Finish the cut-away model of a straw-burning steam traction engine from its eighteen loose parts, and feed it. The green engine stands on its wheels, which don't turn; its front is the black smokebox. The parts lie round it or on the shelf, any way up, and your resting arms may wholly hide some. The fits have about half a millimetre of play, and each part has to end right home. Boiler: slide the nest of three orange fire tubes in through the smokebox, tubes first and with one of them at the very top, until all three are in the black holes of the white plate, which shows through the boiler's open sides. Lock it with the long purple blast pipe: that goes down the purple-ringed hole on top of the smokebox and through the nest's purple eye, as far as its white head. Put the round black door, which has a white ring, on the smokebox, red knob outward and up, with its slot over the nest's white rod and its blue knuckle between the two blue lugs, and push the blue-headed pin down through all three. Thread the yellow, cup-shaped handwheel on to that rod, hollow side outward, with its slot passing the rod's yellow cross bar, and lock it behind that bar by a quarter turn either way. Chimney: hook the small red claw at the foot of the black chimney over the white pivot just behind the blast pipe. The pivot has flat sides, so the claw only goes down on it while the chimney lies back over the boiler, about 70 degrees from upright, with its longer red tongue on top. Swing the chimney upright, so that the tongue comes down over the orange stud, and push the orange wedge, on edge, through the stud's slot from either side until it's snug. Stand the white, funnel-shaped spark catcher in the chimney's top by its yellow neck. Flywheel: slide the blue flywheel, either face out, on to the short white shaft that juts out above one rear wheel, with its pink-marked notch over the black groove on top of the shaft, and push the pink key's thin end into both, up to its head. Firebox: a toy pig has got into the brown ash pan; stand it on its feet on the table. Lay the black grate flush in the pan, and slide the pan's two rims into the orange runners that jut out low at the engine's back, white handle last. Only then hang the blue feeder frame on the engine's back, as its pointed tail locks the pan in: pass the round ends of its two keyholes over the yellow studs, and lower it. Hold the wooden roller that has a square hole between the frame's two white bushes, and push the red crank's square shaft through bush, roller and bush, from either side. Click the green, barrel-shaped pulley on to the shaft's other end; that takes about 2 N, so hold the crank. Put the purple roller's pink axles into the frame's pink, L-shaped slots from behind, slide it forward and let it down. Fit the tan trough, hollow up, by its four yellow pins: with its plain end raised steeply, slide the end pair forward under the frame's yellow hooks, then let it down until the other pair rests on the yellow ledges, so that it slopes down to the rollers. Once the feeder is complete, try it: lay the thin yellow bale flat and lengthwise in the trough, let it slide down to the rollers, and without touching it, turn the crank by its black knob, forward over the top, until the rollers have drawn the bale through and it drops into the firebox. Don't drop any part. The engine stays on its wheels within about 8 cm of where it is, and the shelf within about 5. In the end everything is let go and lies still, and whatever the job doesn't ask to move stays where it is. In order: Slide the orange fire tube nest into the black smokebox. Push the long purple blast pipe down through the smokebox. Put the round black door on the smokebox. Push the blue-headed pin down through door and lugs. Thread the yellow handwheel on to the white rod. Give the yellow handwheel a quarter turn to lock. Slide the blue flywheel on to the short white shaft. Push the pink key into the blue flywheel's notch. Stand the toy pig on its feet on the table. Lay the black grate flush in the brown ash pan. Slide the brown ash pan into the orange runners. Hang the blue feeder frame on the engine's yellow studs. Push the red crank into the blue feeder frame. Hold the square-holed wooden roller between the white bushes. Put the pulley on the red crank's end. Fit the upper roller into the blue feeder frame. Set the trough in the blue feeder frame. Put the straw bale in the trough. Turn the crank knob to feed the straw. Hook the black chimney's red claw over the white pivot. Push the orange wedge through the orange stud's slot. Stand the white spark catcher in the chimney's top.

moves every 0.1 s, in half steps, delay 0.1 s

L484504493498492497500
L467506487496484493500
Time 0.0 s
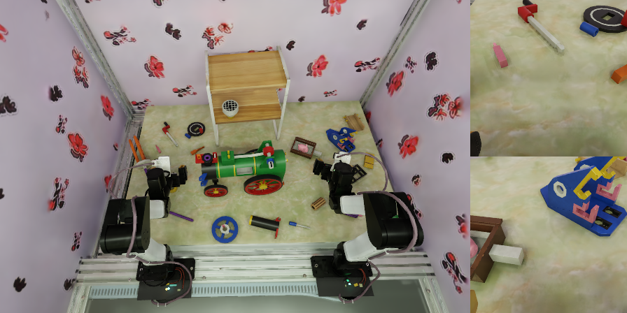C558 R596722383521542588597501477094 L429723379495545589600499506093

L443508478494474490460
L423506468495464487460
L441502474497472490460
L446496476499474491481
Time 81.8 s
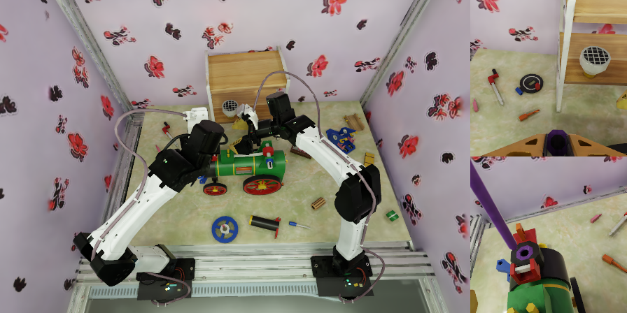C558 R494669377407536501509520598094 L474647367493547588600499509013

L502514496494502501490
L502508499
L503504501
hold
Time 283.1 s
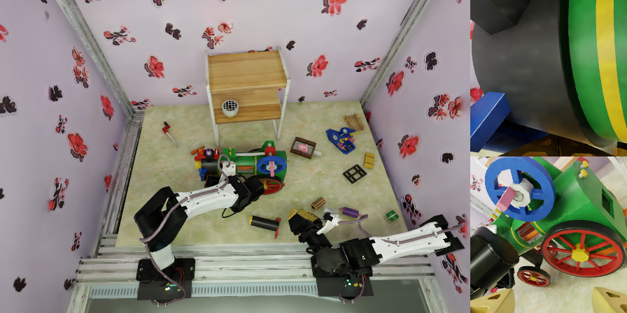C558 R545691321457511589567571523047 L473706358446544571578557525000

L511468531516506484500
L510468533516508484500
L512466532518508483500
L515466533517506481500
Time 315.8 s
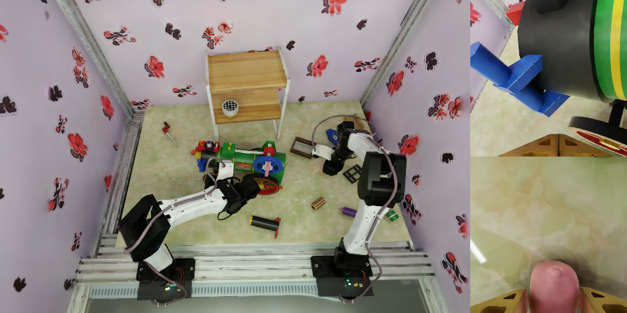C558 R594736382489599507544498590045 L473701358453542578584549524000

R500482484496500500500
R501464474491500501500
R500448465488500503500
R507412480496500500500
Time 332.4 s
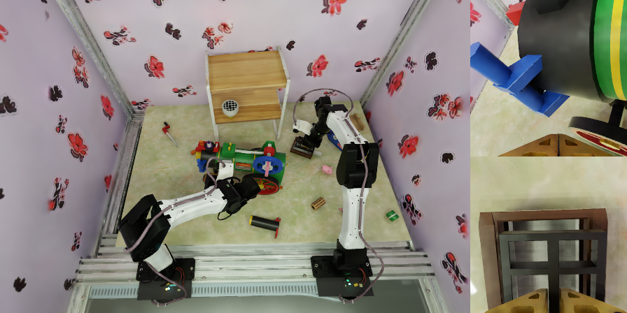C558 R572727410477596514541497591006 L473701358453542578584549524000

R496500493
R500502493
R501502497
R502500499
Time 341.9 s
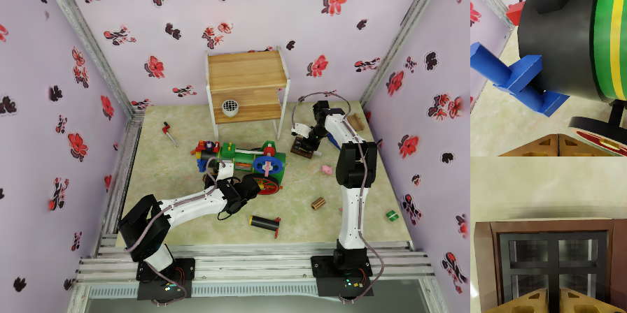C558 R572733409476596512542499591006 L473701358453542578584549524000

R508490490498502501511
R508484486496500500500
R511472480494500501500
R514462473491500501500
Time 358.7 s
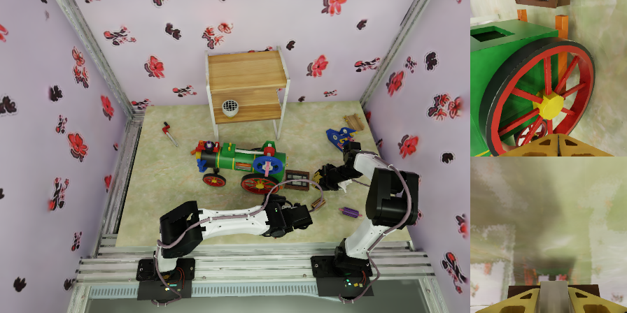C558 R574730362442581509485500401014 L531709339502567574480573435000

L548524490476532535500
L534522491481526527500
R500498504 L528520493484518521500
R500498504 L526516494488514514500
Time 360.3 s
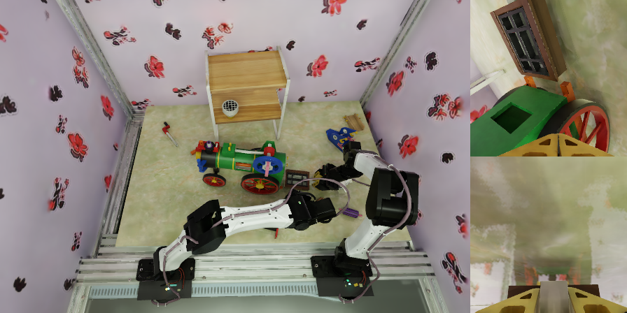C558 R574730363442581509485500401014 L546709340506573568457564436000

L501516497493502504500
L499510498
L501504497
hold
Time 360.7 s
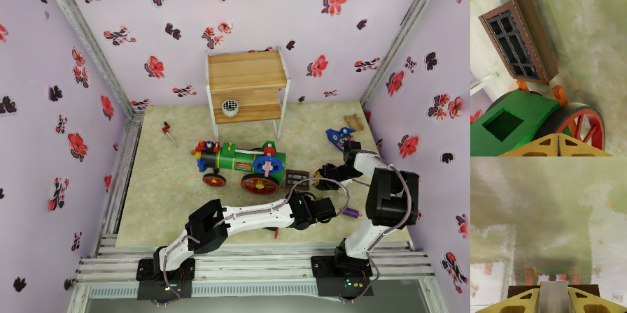C558 R574730363442581509485500401014 L546711340505575566455561434000

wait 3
R497498499
R495496499
R493496500
R492496502
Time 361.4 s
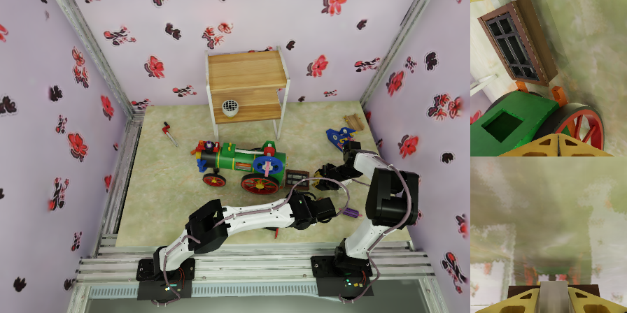C558 R574730363442581509485500401014 L546711339505575566455561434000

R495496503
R497496502
hold
hold
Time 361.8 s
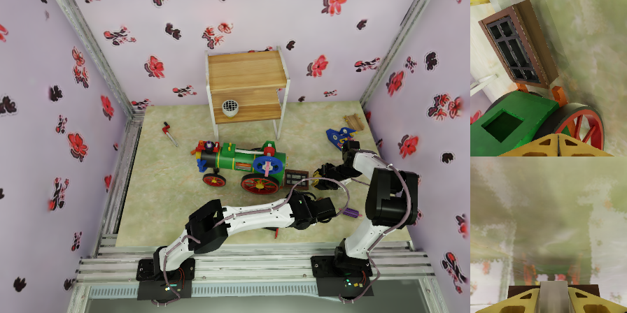C558 R573730363442581509486501401014 L546711339505575566455561434000

hold
hold
R497498499
R496498500
R496498500
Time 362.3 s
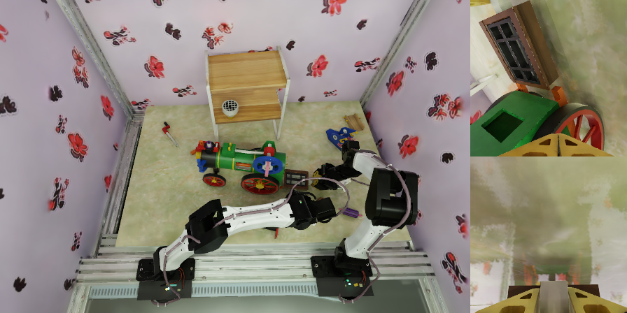C558 R573730363442581508485500401014 L546711339505575566455561434000

R497498502
R497500502
R497500502
R495500503
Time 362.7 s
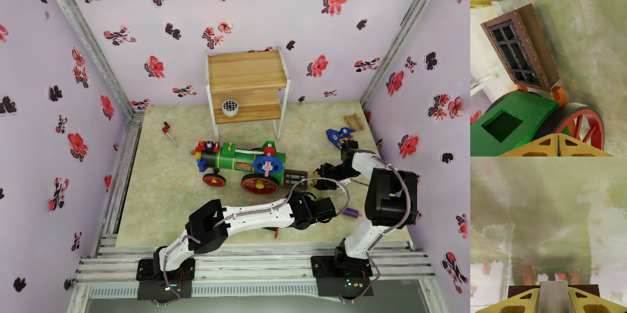C558 R572730363442581508485499401014 L546711339505575566455561434000

R496502505
R496502505
R496504505
R497506506
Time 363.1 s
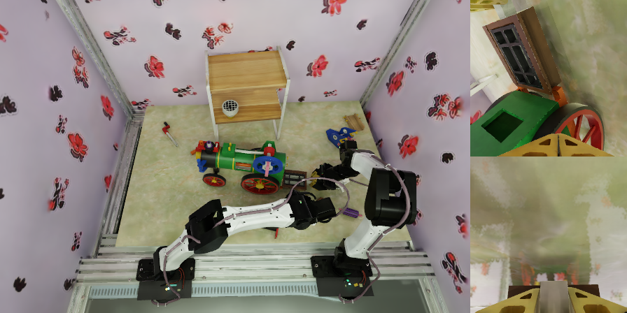C558 R571730363442581507485498401014 L546711339505575566455561434000

R497506506
R497508506
R497508506
R496508505
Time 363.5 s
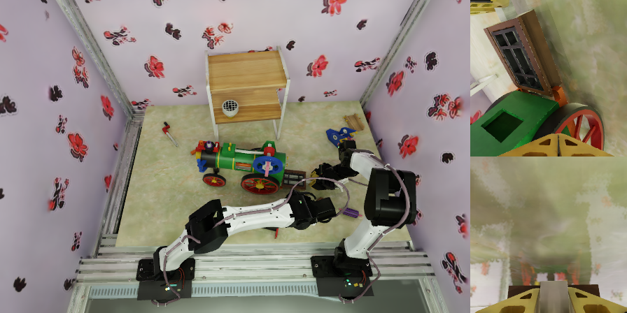C558 R571730363442581507485498401014 L546711339505575566455561434000

R498510504
R498508504
R499508503
R498510501
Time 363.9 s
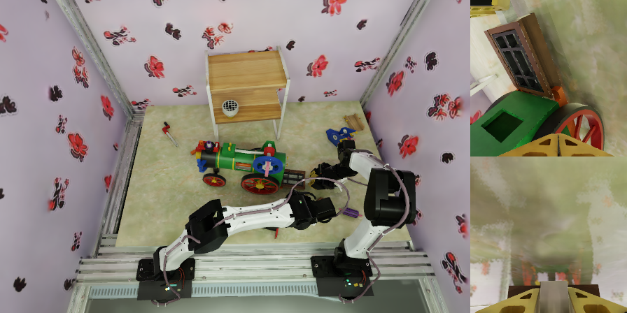C558 R570730363442581508485499401014 L546711339505575566455561434000

R497510502
R497510502
R497508499
R497508499
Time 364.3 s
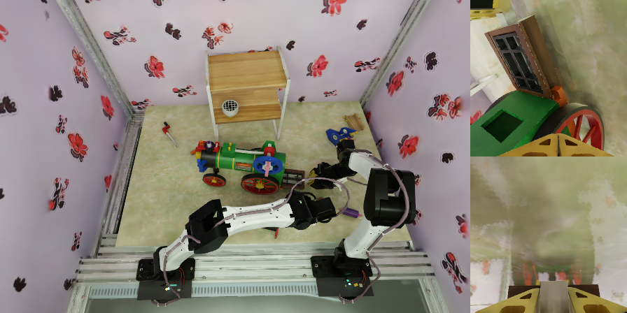C558 R569730364442581508485499401014 L546711339505575566455561434000

R497508499
R497508499
R496508498
R495508499
R493508500
R494506501
R496502500
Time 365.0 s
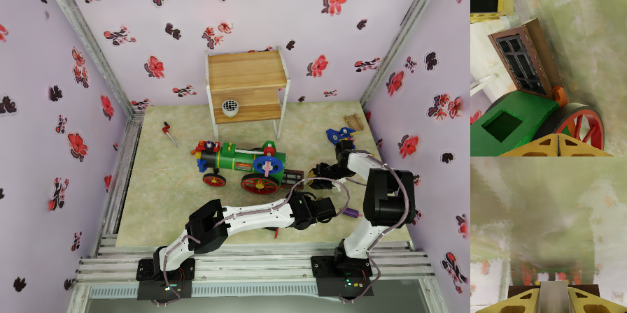C558 R568730364442581508485500401014 L546711339505575566455561434000

hold
R496502500
hold
hold
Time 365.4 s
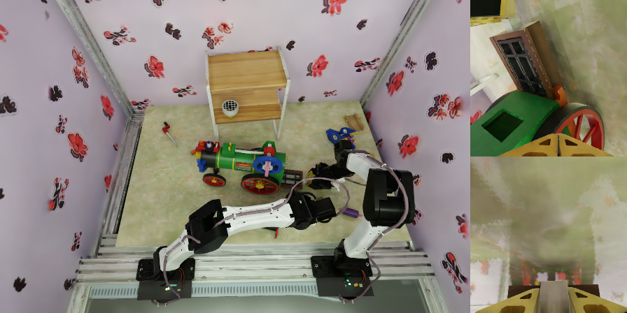C558 R567730364442581508485500401014 L546711340505575566455561434000

hold
hold
hold
hold
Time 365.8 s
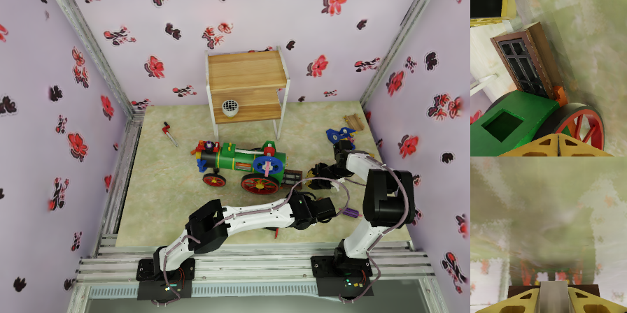C558 R567730364442581509485500401014 L546711340505575566455561434000

hold
hold
R501496497498500501509
R500492496
R499492498
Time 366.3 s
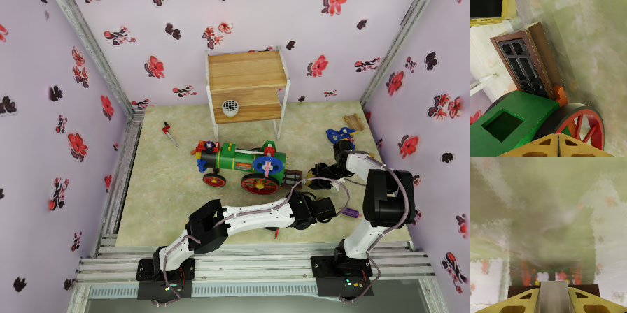C558 R567730364442581509485500401014 L546711340505575566455561434000

R497492499
R494492501
R491492501
R487492501
R488492503
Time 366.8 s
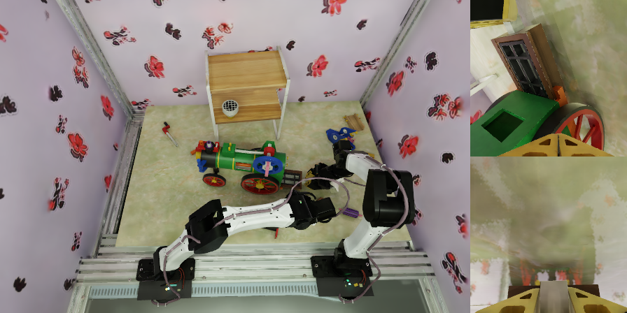C558 R566730364442581508485499401014 L546711340505575566455561434000

R485492502
R483492503
R483492503
R483494503
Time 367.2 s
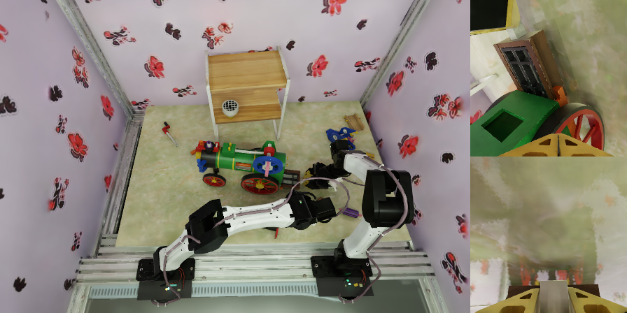C558 R564730364442581508485499401014 L546711340505575566455561434000

R483494503
R483494503
R481494504
R483494503
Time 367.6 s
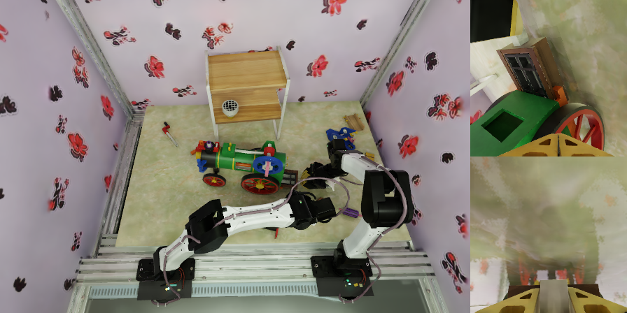C558 R562730364443581508485499401014 L546711340505575566455561434000

R482494501
R483494503
R479494503
R479494503
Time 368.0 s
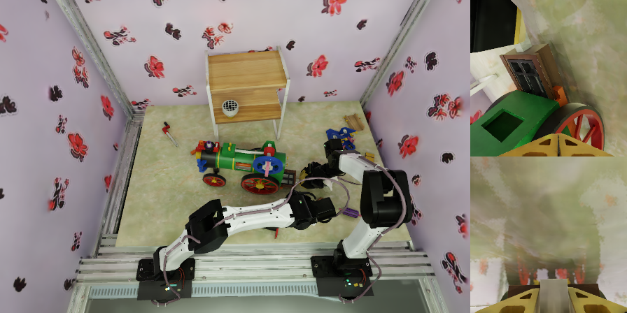C558 R560730365443582508485499401014 L546711340505575566455561434000

R477494504
R477494504
R483494503
R483494503
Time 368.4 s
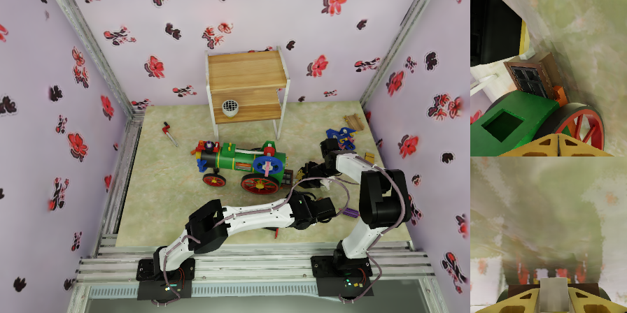C558 R558730365443582508485500401014 L546711340505575566455561434000

R483494503
R483494503
R480494502
R480496502
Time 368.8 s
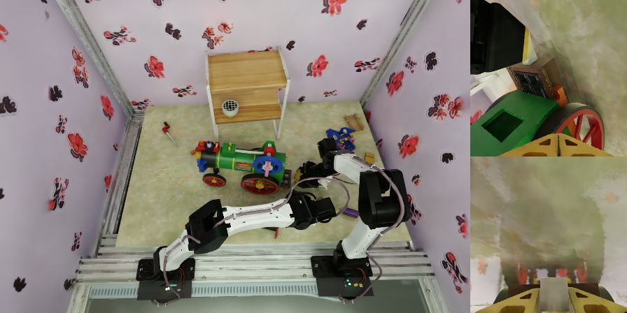C558 R556730365443582509485500401014 L546711340505575566455561434000

R479496503
R476496503
R476496503
R476496503
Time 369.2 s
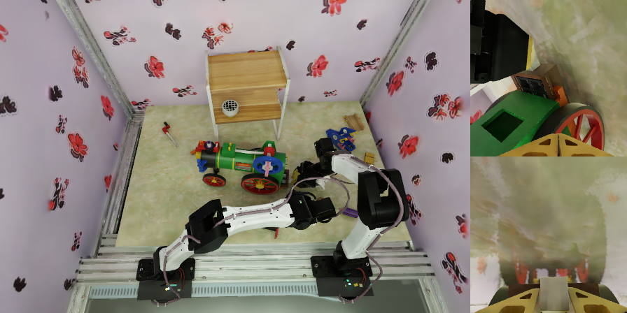C558 R553730366443582509484500401014 L546711340505575566455561434000

R481496504
R481496504
R479496503
R477496504
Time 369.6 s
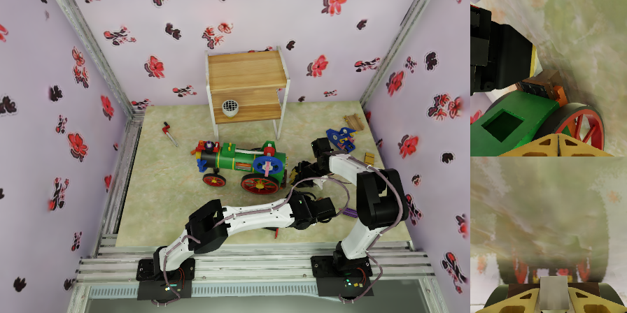C558 R551730366443582509484500401014 L546711340505575566455561434000

R473496505
R476496503
R473496505
R470496504499496505500
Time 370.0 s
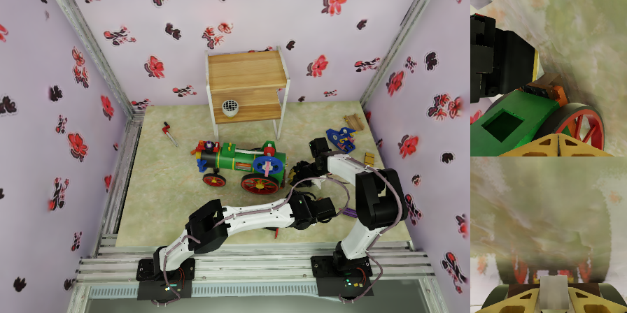C558 R550730366444582510484500401014 L546711340505575566455561434000

R466496506499496505500
R500500500500500500500
R500500500
hold
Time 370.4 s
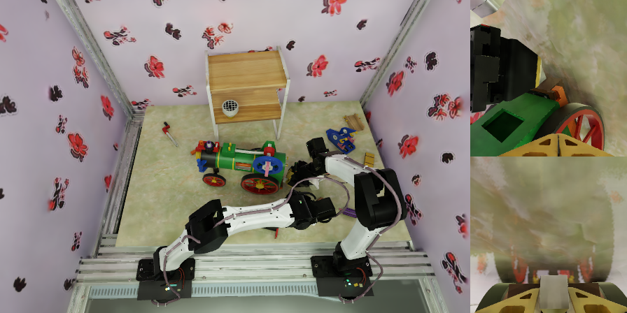C558 R548730366444583510484501401014 L546711340505575566455561434000

hold
R502500499500500500514
R502500499500500500512
R497498499500500500507
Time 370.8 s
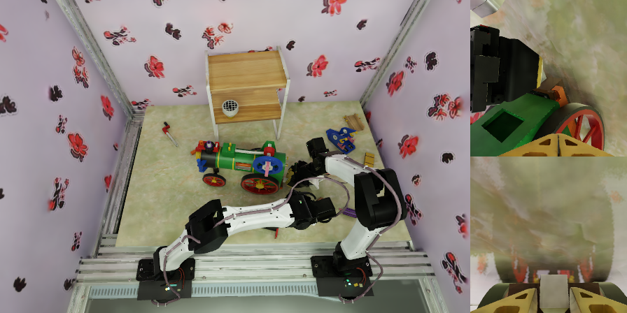C558 R548730366444583510483501401026 L546711340505575566455561434000

R491496501
R489496502
R485496502
R482494506
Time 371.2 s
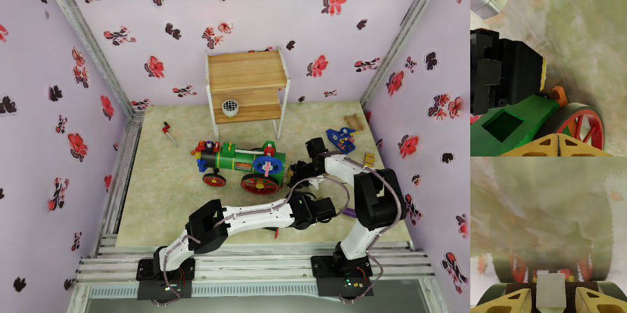C558 R547730366444582509483500401026 L546711340505575566455561434000

R485494506
R484494509
R487496513
R485496514
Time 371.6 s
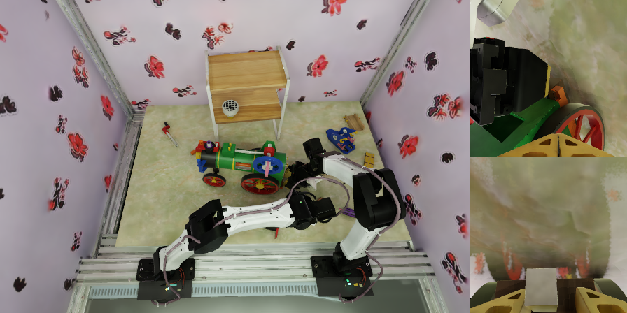C558 R545730365444582509483499401026 L546711340505575566455561434000

R485496514
R485496514
R485496514
R485496514
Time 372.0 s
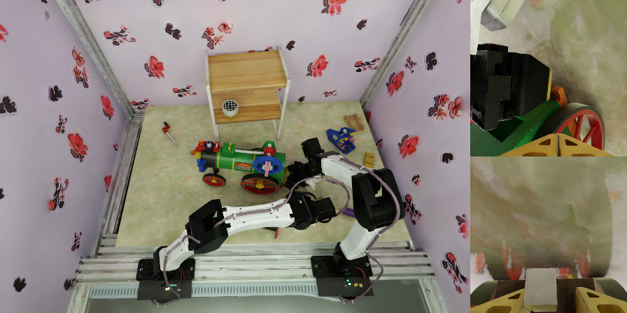C558 R544730366444583509483500402026 L546711340505575566455561434000

R485496514
R487496513
R489496513
R491496512
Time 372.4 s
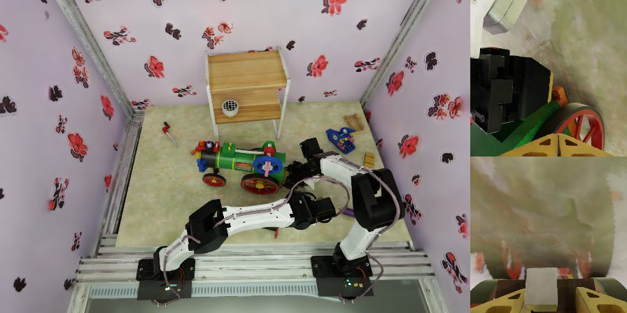C558 R543730366445583510483500401026 L546711340505575566455561434000

R491496512
R493498511
R496502509
R497504506
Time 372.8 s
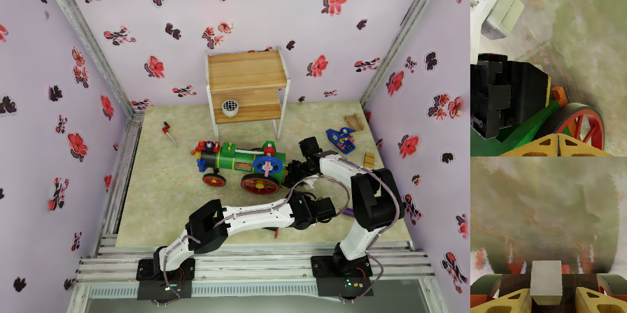C558 R543729367445583511484502401026 L546711340505575566455561434000

R498502504
hold
hold
hold
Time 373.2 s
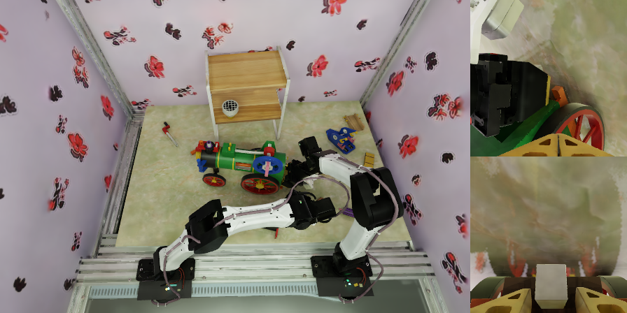C558 R543730367445583510484501401026 L546711340505575566455561434000

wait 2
R503502498498500501510
R509504495500502500510
R511502487496500500506
R516498479493500500500
R523488472491498501500
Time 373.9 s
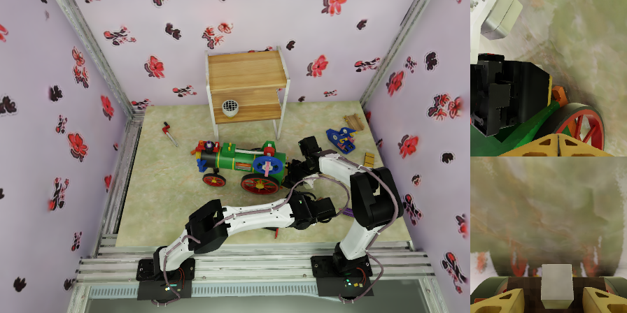C558 R543730368446583511483502401035 L546711340505575566455561434000

R527478468488498500500
R539454475496498500500
R548432488503498501500
R540436493508496502500
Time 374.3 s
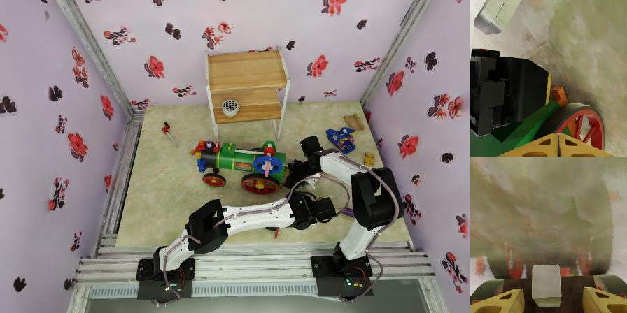C558 R546727367446583509481497402035 L546711340505575566455561434000

R526452489507494500500
R515478477504490500500
R513488474502490499500
R513488478503490498500
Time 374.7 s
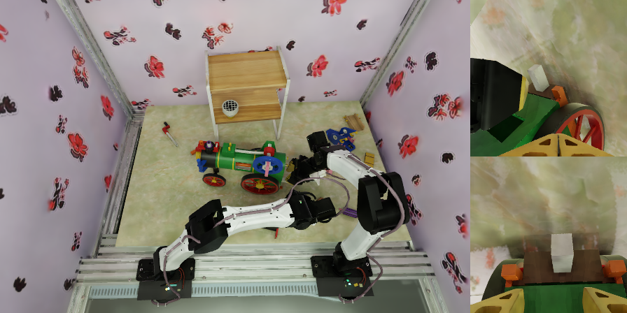C558 R548723368445583512479500402035 L546711340505575566455561434000

R513488478503490498500
R512490481503492498500
R510496485
R507504489
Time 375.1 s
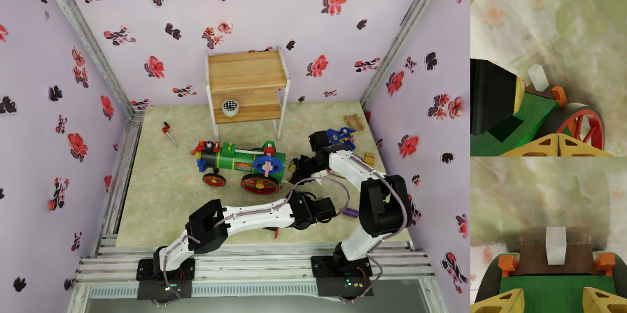C558 R549720367445583512483503402035 L546711340505575566455561434000

R504510491
R502510492
R501508495
R502504499
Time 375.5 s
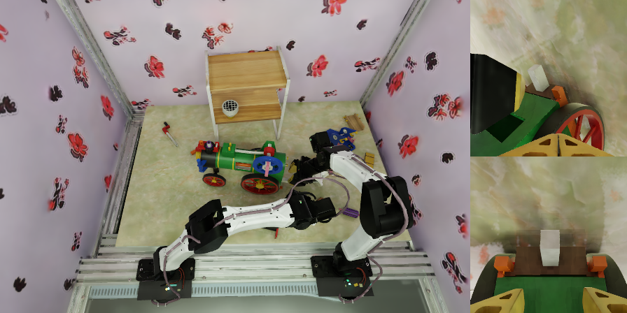C558 R549721365445583510484502401035 L546711340505575566455561434000

hold
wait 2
R509500495500488496500
R521500488500476493500
R535492500506464490500
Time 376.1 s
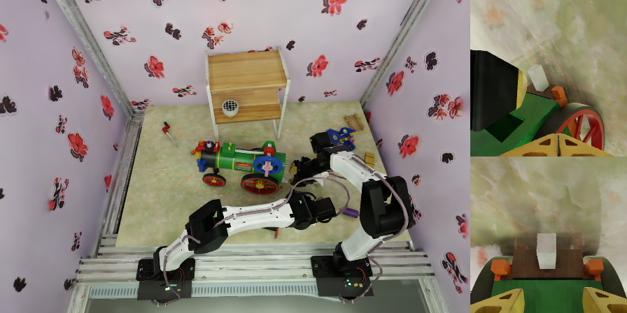C558 R550721364446584508487501401035 L546711340505575566455561434000

R543484521513454487500
R545480536518448487500
R546486535519444484500
R549490529518444483500
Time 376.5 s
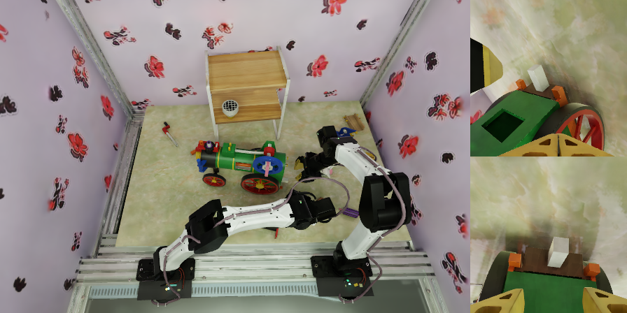C558 R557717369447585505508511401035 L546711340505575566455561434000

R553492527518444480500
R556494528517444478500
R558496528517442478500
R559500530517442478500
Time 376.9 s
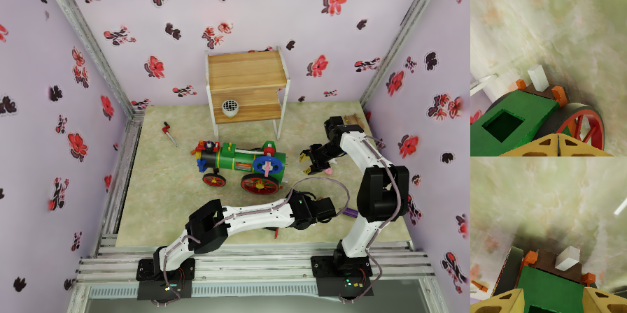C558 R564713374451587503533521408035 L546711340505575566455561434000

R559500530516442476500
R558502528518442475500
R559502530518442475500
R561504529516442476500
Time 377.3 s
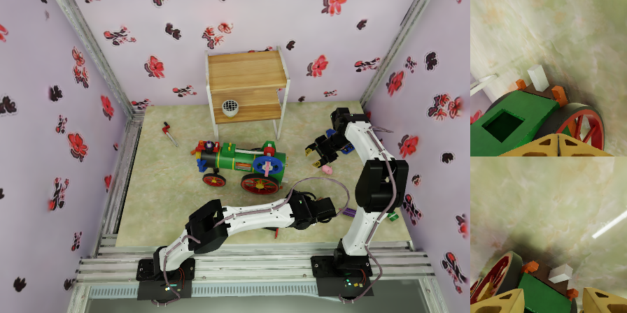C558 R571711380457590502557528423035 L546711340505575566455561434000

R563504532516442476500
R561506533516442476500
R560508532516442476500
R560508532516442476500
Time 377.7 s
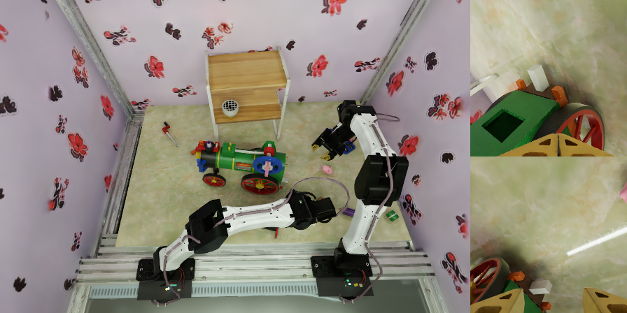C558 R579709386464593503576532443035 L546711340505575566455561434000

R561510533516444476500
R562512535518444475500
R561512536518444475500
R562514538518442475500
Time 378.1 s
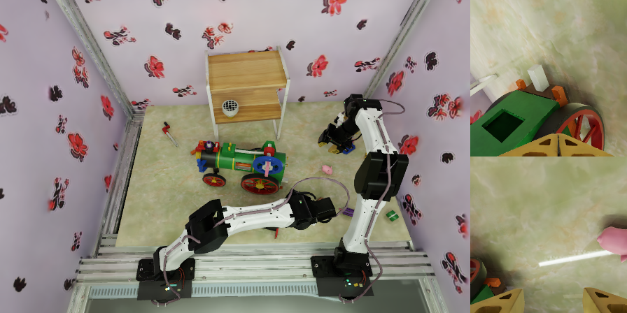C558 R587707391470595506590531468035 L546711340505575566455561434000

R561514541518442475500
R563516540516444476500
R562518538516444476500
R563518540516444476500
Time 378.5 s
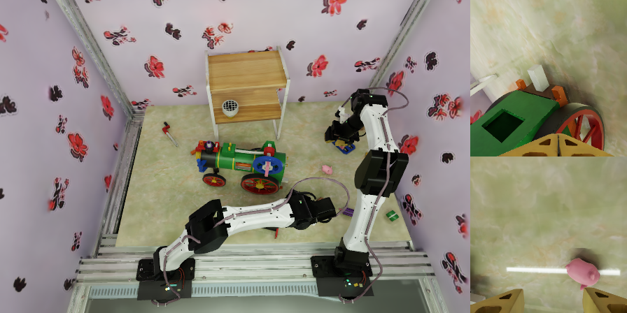C558 R594707397474596510596526492035 L546711340505575566455561434000

R560518539518444475500
R559518542518444475500
R558520543519444477500
R546520535514458480500
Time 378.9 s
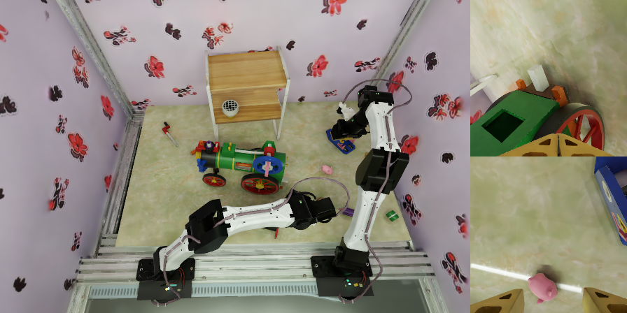C558 R602706403479597515596517523035 L546711340505575566455561434000

R543524530510460482500
R541522529510462482500
R540520532510464482500
R539522526507472484500
